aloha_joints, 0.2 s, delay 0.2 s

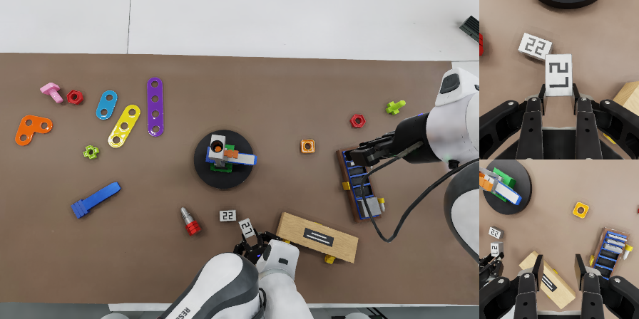R joints 8 -2 1 -105 14 108 -18, 554 -248 284, 4 25 -97, 43 -88 -21, 41. L joints -55 9 -9 -124 32 131 -104, 350 -36 63, 35 16 -92, 39 -92 -1, 33. Camera 459 9 765, 16 -2 -99, 0 -100 2
[-0.957, 0.153, -0.151, -2.166, 0.556, 2.282, -1.817, 0.38, 0.142, -0.039, 0.024, -1.833, 0.247, 1.880, -0.315, 0.46]

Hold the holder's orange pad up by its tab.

[-0.832, -0.040, -0.114, -2.259, 0.367, 2.346, -1.113, 0.00, 0.213, 0.044, 0.084, -1.966, 0.590, 2.184, -1.007, 0.46]
